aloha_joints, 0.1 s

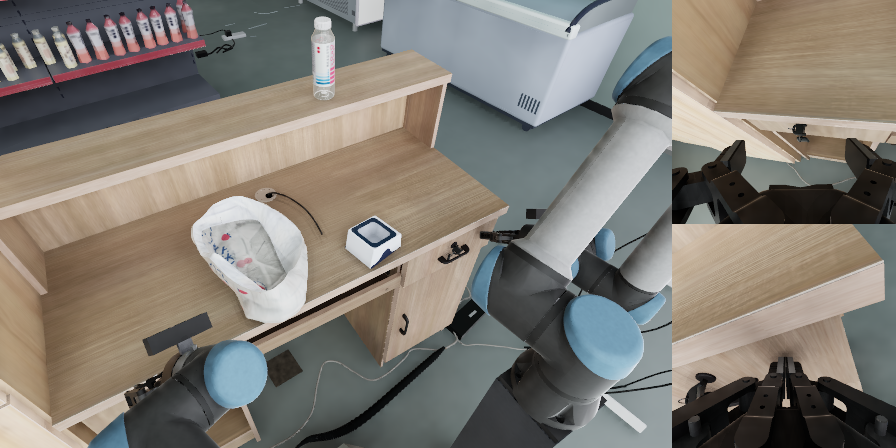R joints -261 -47 145 -177 -32 -73, 388 -576 -58, 82 25 -52, 0 -90 -43, 1. L joints -248 -119 157 -118 -48 -79, 339 285 100, 57 37 -73, 22 -93 -30, 85. Camera -66 184 777, 60 -35 -71, -51 -86 0
[-4.336, -2.074, 2.743, -2.057, -0.842, -1.380, 1.00, -4.548, -0.813, 2.530, -3.088, -0.564, -1.281, 0.02]

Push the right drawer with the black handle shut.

[-4.336, -2.074, 2.743, -2.057, -0.842, -1.380, 1.00, -4.538, -0.807, 2.523, -3.103, -0.560, -1.263, 0.00]
